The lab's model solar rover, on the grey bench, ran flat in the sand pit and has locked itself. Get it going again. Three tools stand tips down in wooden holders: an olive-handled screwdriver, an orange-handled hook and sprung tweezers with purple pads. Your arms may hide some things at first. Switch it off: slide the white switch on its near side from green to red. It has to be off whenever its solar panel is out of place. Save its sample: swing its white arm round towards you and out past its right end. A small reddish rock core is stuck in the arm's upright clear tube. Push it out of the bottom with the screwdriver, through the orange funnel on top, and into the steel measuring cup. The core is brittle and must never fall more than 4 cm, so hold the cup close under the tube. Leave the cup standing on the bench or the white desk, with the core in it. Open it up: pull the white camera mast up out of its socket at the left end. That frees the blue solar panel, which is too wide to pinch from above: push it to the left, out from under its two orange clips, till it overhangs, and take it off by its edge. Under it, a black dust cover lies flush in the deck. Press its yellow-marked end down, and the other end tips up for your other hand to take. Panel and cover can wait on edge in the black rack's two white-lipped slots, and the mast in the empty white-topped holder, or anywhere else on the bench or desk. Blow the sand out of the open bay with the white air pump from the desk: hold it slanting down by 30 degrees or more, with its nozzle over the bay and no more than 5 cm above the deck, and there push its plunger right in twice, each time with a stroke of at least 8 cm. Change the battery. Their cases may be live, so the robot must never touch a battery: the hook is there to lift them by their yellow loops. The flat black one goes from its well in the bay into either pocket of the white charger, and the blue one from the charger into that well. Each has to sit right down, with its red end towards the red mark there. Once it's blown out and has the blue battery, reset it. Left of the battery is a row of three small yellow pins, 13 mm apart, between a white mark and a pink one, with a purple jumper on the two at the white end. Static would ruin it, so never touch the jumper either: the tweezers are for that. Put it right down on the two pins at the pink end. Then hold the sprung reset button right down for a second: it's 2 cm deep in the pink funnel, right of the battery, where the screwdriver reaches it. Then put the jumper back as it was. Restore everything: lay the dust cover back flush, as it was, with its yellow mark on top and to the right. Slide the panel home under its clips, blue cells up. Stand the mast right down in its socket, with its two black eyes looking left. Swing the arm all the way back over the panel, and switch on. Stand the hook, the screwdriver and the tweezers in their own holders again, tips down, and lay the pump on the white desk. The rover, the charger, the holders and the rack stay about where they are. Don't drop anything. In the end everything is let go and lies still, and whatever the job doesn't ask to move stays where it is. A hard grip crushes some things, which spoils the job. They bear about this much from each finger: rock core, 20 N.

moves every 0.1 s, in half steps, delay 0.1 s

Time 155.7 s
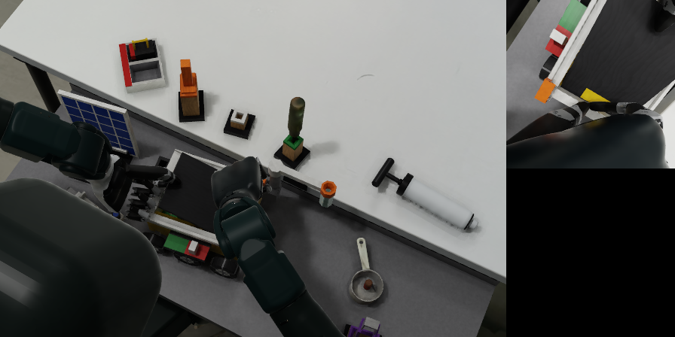C564 R493785373486599499479498598000e530754298 L470782385588537530458590512005e390707382

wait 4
R500512500
R500522500
R500520500
R497518499
R497516502
R498516501
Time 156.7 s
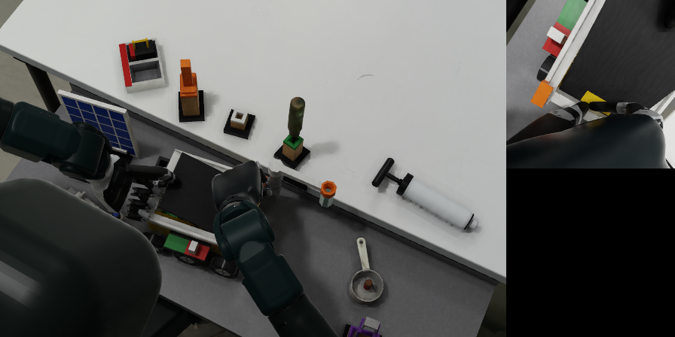C564 R493789373486599499479498598000e529756297 L470782385588537530458590512005e390707382

R498516501
R498516501
R497516499
R497514499
R498508501
